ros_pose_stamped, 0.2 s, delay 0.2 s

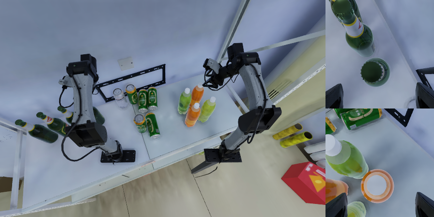R 344 -193 295, 24 57 -79, 93 -37 1, 70. L 244 447 302, 5 58 -81, 100 -8 0, 72. Camera -171 50 929, 47 -1 -88, -1 -100 0
right_pose: {position: {x: 0.3445, y: -0.1928, z: 0.2951}, orientation: {x: -0.782, y: -0.532, z: -0.273, w: 0.177}}
right_gripper: {position: 0.0697}
left_pose: {position: {x: 0.2441, y: 0.4474, z: 0.3015}, orientation: {x: -0.699, y: -0.647, z: -0.224, w: 0.207}}
left_gripper: {position: 0.0724}

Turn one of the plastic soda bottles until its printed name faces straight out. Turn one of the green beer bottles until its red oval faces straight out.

right_pose: {position: {x: 0.3526, y: -0.1715, z: 0.2487}, orientation: {x: -0.752, y: -0.570, z: -0.271, w: 0.192}}
right_gripper: {position: 0.0569}
left_pose: {position: {x: 0.2369, y: 0.4645, z: 0.2625}, orientation: {x: -0.599, y: -0.742, z: -0.195, w: 0.227}}
left_gripper: {position: 0.0623}
